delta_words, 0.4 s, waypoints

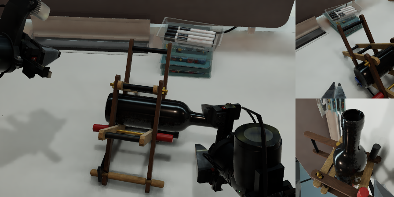R 105 502 445, -28 30 91, -7 94 -34, 84. L -171 382 518, 59 47 66, 75 0 -67, 0. Camera 625, 0 69 72, 100 0 0

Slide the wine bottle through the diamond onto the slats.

R right 26 up 29 near 23 tipnear 1 tipright 1 open 1 L right 0 tipaway 0
